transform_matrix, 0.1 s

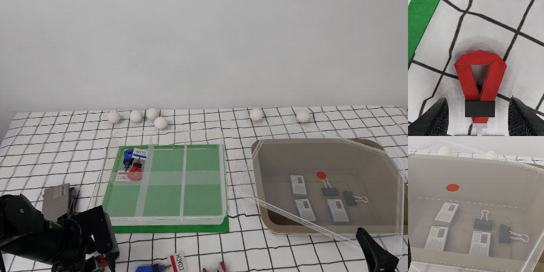R 177 -274 145, 94 10 -33, 12 -99 3, 100. L 180 248 23, 10 -19 -98, -87 -49 0, 40. Camera 13 18 546, 69 2 -73, 0 -100 -3
right matrix: 0.324 0.121 0.938 0.177 0.071 -0.992 0.104 -0.274 0.943 0.033 -0.330 0.145; gripper: 0.100
left matrix: 0.475 -0.874 0.103 0.180 -0.854 -0.486 -0.186 0.248 0.212 0.000 -0.977 0.023; gripper: 0.040

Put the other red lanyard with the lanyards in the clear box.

left matrix: 0.464 -0.880 0.105 0.181 -0.860 -0.476 -0.186 0.247 0.214 -0.004 -0.977 0.016; gripper: 0.035
